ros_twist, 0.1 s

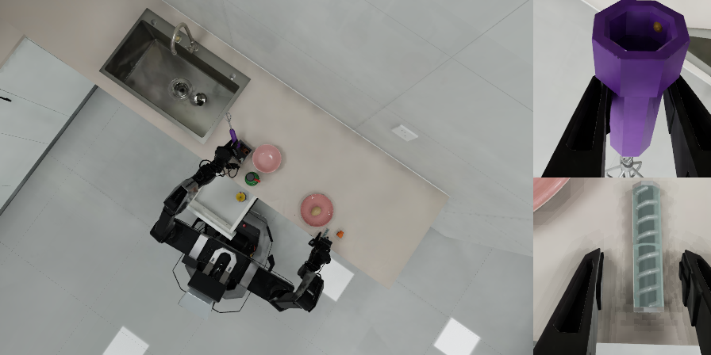R 378 -393 12, 76 -6 -64, -7 -100 0, 36. L 578 242 105, 85 5 -53, -34 82 -46, 25. Camera 422 -28 1478, 5 3 -100, 49 -87 0

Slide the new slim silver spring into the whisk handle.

right_twist: {linear: {x: 0.000, y: 0.000, z: 0.000}, angular: {x: 0.00, y: 0.00, z: 0.00}}
right_gripper: {position: 0.000}
left_twist: {linear: {x: 0.000, y: 0.000, z: 0.000}, angular: {x: 0.00, y: 0.00, z: 0.00}}
left_gripper: {position: 0.000}
